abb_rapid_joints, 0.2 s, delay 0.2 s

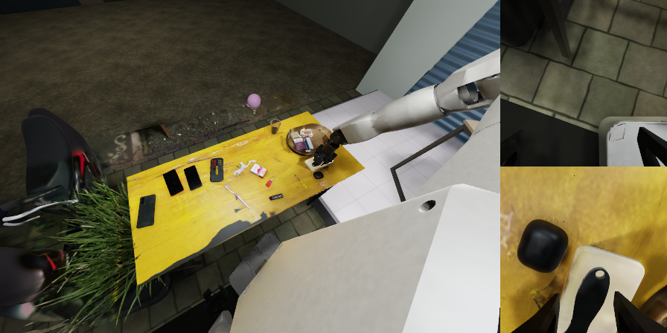R joints -15 -98 75 97 -7 6 29, 222 -619 79, 1 13 -99, 100 -3 0, 44. L joints -1 7 -12 -7 16 -30 6, 190 305 -374, 58 1 -82, 0 -100 -1, 89. Torso joints -71. Base. Head -45 60. Camera 186 0 825, 35 -36 -86, -71 -70 1
T_ROB_R: MoveAbsJ [-15.1,-97.8,75.3,96.8,-7.4,6.2,29.4], vmax, fine, tool0;
T_ROB_R: g_MoveTo 43.6;
T_ROB_L: MoveAbsJ [-1.3,7.1,-11.6,-6.6,15.7,-29.8,6.2], vmax, fine, tool0;
T_ROB_L: g_MoveTo 89.3;
Set_torso [-71.2];
Set_base [0.0,0.0,0.0];
Set_head [-45.1,59.7];

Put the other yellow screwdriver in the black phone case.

T_ROB_R: MoveAbsJ [-14.7,-97.8,74.2,100.3,6.9,11.1,29.7], vmax, fine, tool0;
T_ROB_R: g_MoveTo 43.8;
Set_head [-45.1,59.6];
